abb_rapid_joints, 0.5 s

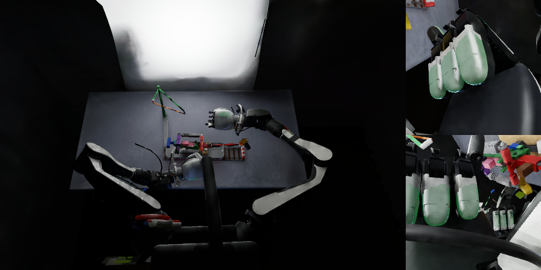R joints -25 -58 70 98 -47 151, 463 -86 178, 7 20 -98, -4 -98 -20, 84, tips 25 125 70, 31 14 81, 15 70 -3, 30 67 -19, 44 66 -31. L joints 60 -62 33 24 -52 121, 282 12 123, 63 -30 -71, -3 -93 36, 71, tips 3 -123 87, 4 -28 91, 16 -80 19, 36 -79 13, 54 -79 7. Camera -132 25 1203, 46 -3 -89, -1 -100 2
T_ROB_R: MoveAbsJ [-24.5,-58.1,70.4,98.0,-46.5,151.2], vmax, fine, tool0;
T_ROB_R: g_MoveTo 84.3;
T_ROB_R: Set_thumb [24.6,124.5,70.2];
T_ROB_R: Set_index [30.8,14.4,81.1];
T_ROB_R: Set_middle [14.8,69.7,-3.2];
T_ROB_R: Set_ring [29.8,66.9,-18.8];
T_ROB_R: Set_little [43.9,66.1,-31.4];
T_ROB_L: MoveAbsJ [59.6,-62.2,33.2,23.6,-52.5,121.3], vmax, fine, tool0;
T_ROB_L: g_MoveTo 70.6;
T_ROB_L: Set_thumb [3.0,-123.2,86.9];
T_ROB_L: Set_index [3.6,-27.7,91.5];
T_ROB_L: Set_middle [16.0,-79.5,19.4];
T_ROB_L: Set_ring [36.0,-78.9,13.2];
T_ROB_L: Set_little [54.0,-79.4,7.2];

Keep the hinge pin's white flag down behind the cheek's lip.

T_ROB_R: g_MoveTo 89.2;
T_ROB_R: Set_index [30.8,14.5,81.1];
T_ROB_L: MoveAbsJ [58.3,-65.3,36.4,23.3,-51.2,121.0], vmax, fine, tool0;
T_ROB_L: g_MoveTo 67.6;
T_ROB_L: Set_thumb [3.0,-123.4,86.9];
T_ROB_L: Set_index [3.6,-27.5,91.5];
T_ROB_L: Set_ring [35.9,-78.9,13.2];
